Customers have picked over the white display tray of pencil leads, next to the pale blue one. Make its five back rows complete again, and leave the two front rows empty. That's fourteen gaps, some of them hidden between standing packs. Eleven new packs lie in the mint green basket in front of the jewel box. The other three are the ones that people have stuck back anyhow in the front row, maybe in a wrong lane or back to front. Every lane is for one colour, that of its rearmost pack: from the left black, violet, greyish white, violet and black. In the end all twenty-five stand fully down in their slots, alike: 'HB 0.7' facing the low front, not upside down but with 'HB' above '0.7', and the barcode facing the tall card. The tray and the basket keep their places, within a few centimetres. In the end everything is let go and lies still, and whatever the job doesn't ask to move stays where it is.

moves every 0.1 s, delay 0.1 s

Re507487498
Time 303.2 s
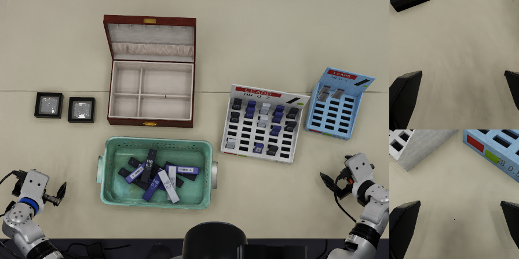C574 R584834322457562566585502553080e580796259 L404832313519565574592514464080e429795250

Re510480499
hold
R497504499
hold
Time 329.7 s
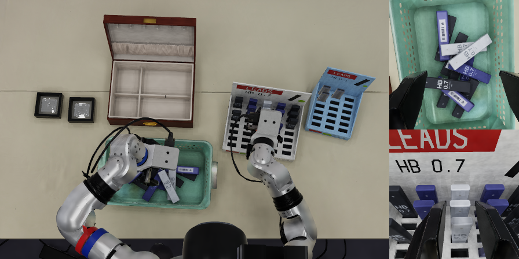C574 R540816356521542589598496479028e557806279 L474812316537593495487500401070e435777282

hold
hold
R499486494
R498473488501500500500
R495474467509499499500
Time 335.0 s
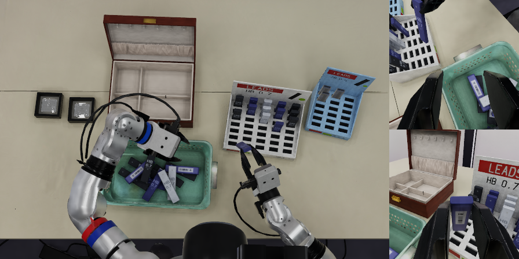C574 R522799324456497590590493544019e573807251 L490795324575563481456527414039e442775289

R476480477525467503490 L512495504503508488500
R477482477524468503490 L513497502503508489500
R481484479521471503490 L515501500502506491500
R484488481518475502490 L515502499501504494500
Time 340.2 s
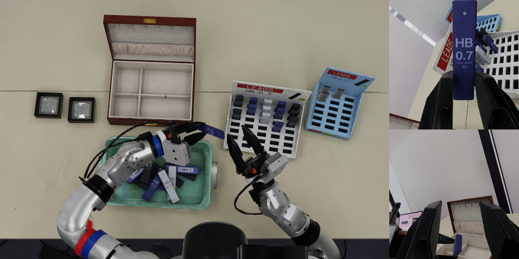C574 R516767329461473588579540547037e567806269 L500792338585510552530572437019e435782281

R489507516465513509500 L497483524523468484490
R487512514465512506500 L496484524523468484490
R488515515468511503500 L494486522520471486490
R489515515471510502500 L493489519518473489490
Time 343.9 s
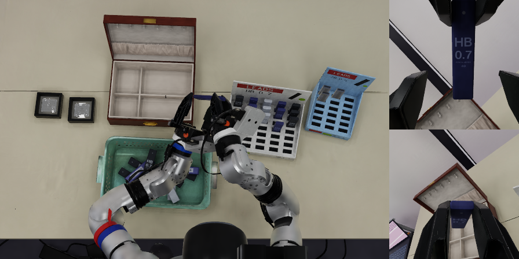C574 R508772349486525596576565495019e546796291 L500784351536461584573568500069e447796286

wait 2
L495506489498501501500
L490512477497501502500
R506499506499500499490 L488517473486506507500
R512499512499500497490 L491518474477510512500
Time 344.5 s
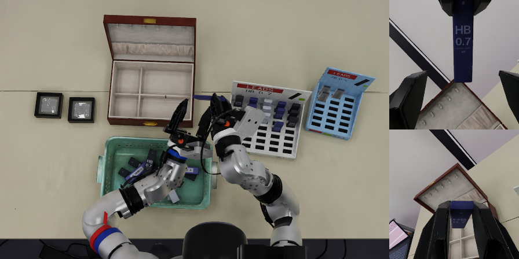C574 R509772350486525596576564495019e548795291 L496788345539467586570571495069e441793282

R523506511496501490490 L490519476469513516500
R530513506494501485490 L491522475466514516500
R538520501492501480490 L490524475464515517500
R543525500491501478490 L490524474464515516500
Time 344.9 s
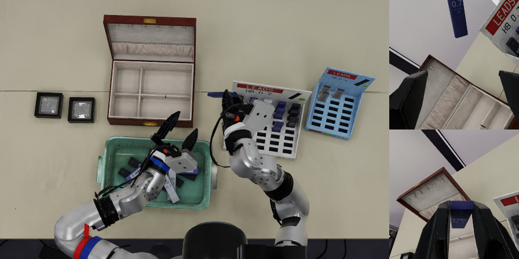C574 R518776352492532594586550490019e554793291 L490794337555512583549576457069e431781275

R545526499491501476490 L488524474464514517500
R544525499491501476490 L486525474464513517500
R541523499491501478490e519496491 L483526475464512518500
R539523500491501479490e515497492 L479526477463511518500
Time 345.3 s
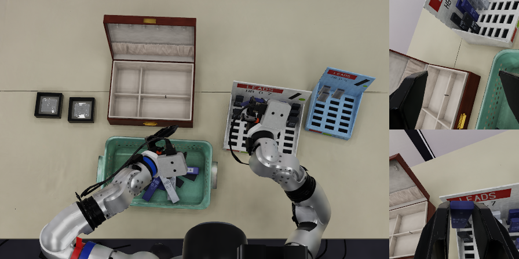C574 R534786352506543590596521484019e563791287 L486801328560556558520559422069e429771273

R535519500492501482490 L478527477463511519500
R534515500494502484490 L477527477464510519500
R528512500495502488490 L477525479468509518500
R524511500496501489490 L478522482472507517500
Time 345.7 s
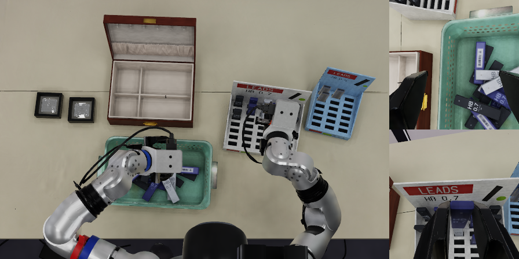C574 R544792351515549586598501483019e567790285 L480808320549585519495524403069e431768277

R515507501497501493490 L482517486478505513500
R509503501499501497490e497505500 L485513489482504511500
R505501501e495506501 L490508495490501506500
R506498501 L494504499496500503500
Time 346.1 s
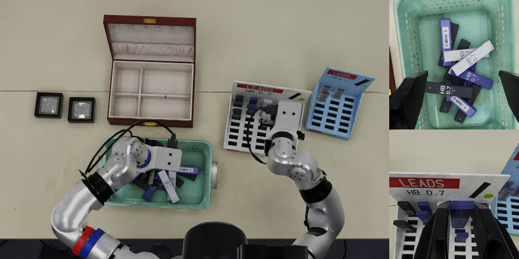C574 R546795351516551585599495484019e568790284 L476812316537593496486501401069e434768281

R508497501 L496501501
R506498501 L497501502
R504499500 L497501502
R503499500 L498500502
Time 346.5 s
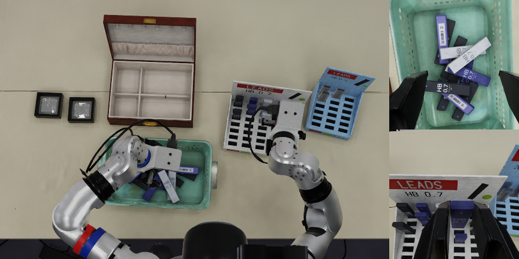C574 R547794351518550585598495483019e568790284 L475812316537593496486501401069e435769282

hold
hold
hold
hold
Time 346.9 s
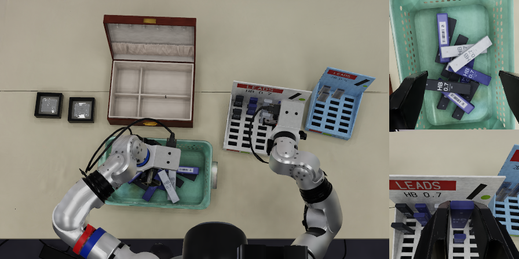C574 R547794351518550585598495482019e568791284 L475812316537593496487501401069e435769282

hold
R502504503 L498502500501507501465
R503508505 L496504500502515503465
R502507504 L494507501505526504478
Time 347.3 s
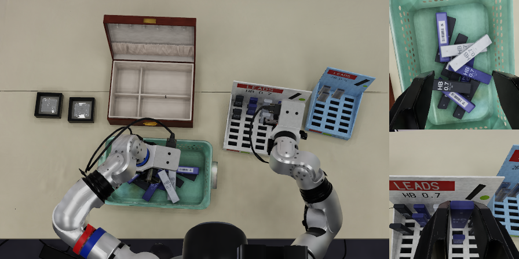C574 R548795352518550585598495482019e568791284 L474813316535593494480502402038e435769282

R500504502 L492510501506533506500
R498502501 L491511501507539506500
R498502501 L490512500507541507500
R498502500 L489512500507542507500
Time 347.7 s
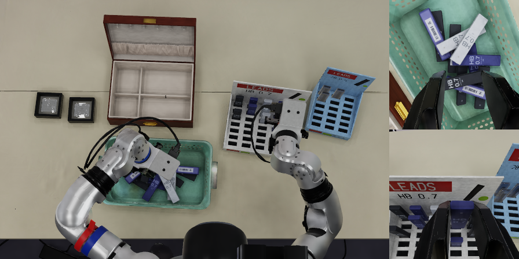C574 R549796353519550585598495481019e568791283 L472816318525596489440506420034e436770284

R497501500e494505502 L489512500507543507500e507498509
R498501500e494505502 L489511500507543507500e508496509
L488512499506542508500
R502499500 L490513498506542507500
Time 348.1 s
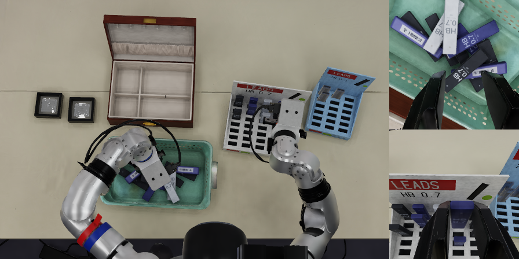C574 R548796353518550585598495482019e567792284 L469820319510599488408505461034e439771287

L490511500507542507500
L491510500506537506500
L492509500505533505500
L494506501504526504500e504497504
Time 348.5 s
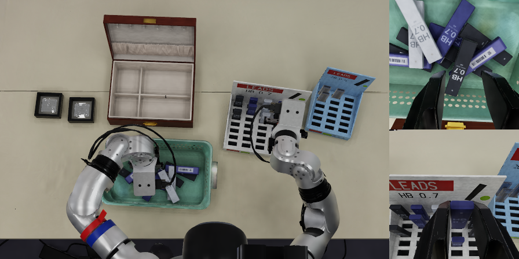C574 R548796353518550585598495482019e567792284 L466823319498600494400499506034e441772289

L495505500503522503500e503496503
L496504499501513502500
Re496503502 L498503497499506501500
Re496503502 L501501498
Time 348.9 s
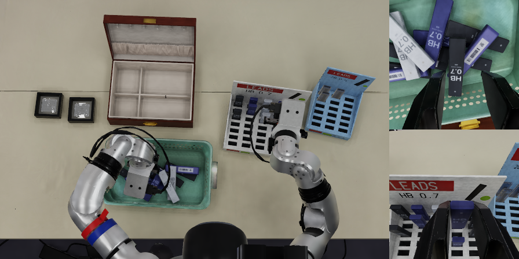C574 R548796353518550585598495482019e566793284 L465824319495600498403496524034e442771290

L502501498
L502500498
L502500499
L502500499
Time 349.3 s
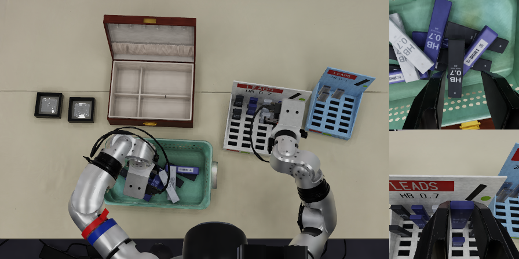C574 R548796353518550585598495482019e566793284 L465825319495600498403495525034e442771290

L502500499
hold
hold
hold
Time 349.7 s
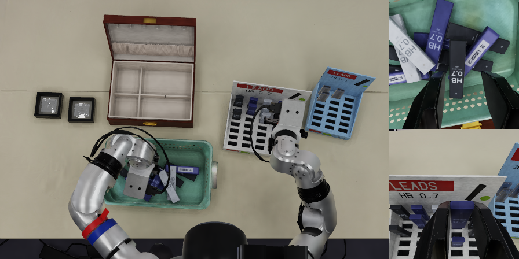C574 R548796353518550585598495482019e566793284 L465825319495600497403496525034e443772290

hold
L504498510503501500500
L507497519506502500500
L504498517505502500500
L499498509503500500500
L498499504
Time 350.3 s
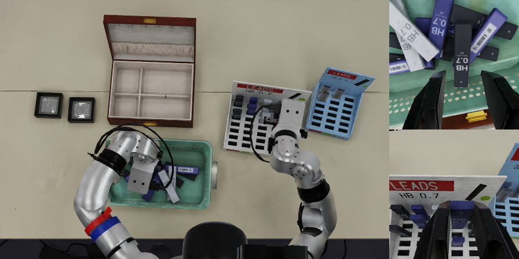C574 R548796353518550585598495482019e566793284 L468824323496600501404496527034e444772292

L499499502
L498499502
hold
hold
hold
